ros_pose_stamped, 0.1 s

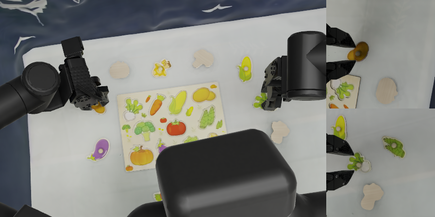R 295 -251 53, 0 0 -100, -98 18 0, 34. L 350 219 42, 1 0 -100, 17 -99 0, 30. Camera 78 65 1139, 21 -3 -98, -13 -99 0
right_pose: {position: {x: 0.2948, y: -0.2506, z: 0.0534}, orientation: {x: 0.641, y: -0.767, z: -0.002, w: 0.000}}
right_gripper: {position: 0.0341}
left_pose: {position: {x: 0.3496, y: 0.2185, z: 0.0421}, orientation: {x: -0.996, y: -0.086, z: -0.003, w: 0.001}}
left_gripper: {position: 0.0305}

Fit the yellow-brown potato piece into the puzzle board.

right_pose: {position: {x: 0.2948, y: -0.2506, z: 0.0534}, orientation: {x: 0.641, y: -0.768, z: -0.002, w: 0.000}}
right_gripper: {position: 0.0343}
left_pose: {position: {x: 0.3516, y: 0.2194, z: 0.0311}, orientation: {x: -0.996, y: -0.085, z: -0.002, w: 0.002}}
left_gripper: {position: 0.0309}
